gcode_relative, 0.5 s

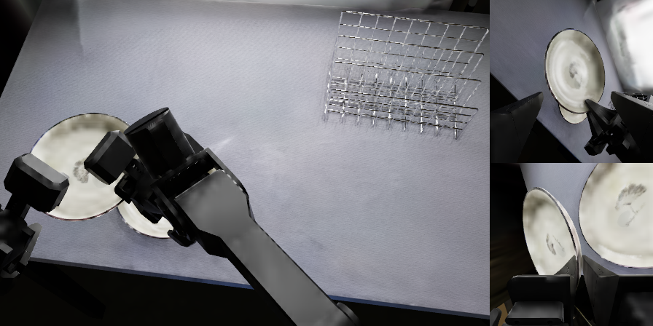R 439 186 114, 32 62 -71, -31 -64 -70, 4. L 388 273 171, 72 -15 -68, 53 -51 67, 86. Camera 152 -2 772, 46 3 -89, 5 -100 -1

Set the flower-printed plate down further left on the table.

T1 G91 G1 X0.0 Y0.0 Z0.0 A0.0 B0.0 C0.0 S0.0
T2 G91 G1 X-2.1 Y9.3 Z-34.7 A-14.5 B5.1 C10.3 S86.0
